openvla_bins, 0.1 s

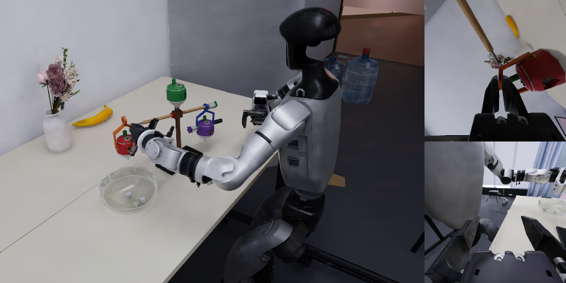R 147 -46 1186, -16 53 -83, -99 -9 13, 76. L -226 -40 1063, -59 -41 70, -43 89 16, 5. Camera 718, 0 -85 -52

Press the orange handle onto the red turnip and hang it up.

128 128 128 128 128 128 227 126 130 130 128 128 128 0
